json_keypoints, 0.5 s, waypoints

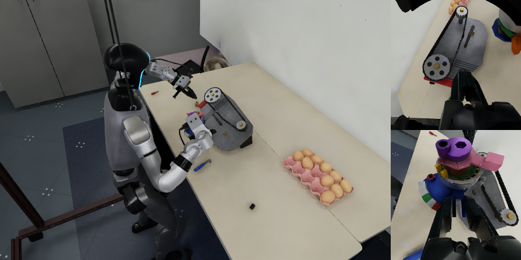R 263 -61 122, 29 84 -46, 89 -6 45, 20. L 307 122 154, 60 -53 -60, -80 -39 -46, 0. Camera -68 -805 863, 28 68 -67, 93 -38 0
{"right": {"points": [227.7, -161.5, 178.0, 245.1, -60.0, 113.3, 280.5, -62.4, 131.4]}, "left": {"points": [235.0, 185.2, 225.5, 299.3, 117.9, 149.0, 315.3, 125.8, 158.2]}}

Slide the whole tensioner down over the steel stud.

{"right": {"points": [228.2, -162.3, 180.3, 255.9, -60.9, 121.6, 273.5, -62.3, 130.9]}, "left": {"points": [235.1, 184.6, 227.7, 300.2, 118.0, 151.4, 316.1, 125.8, 160.7]}}
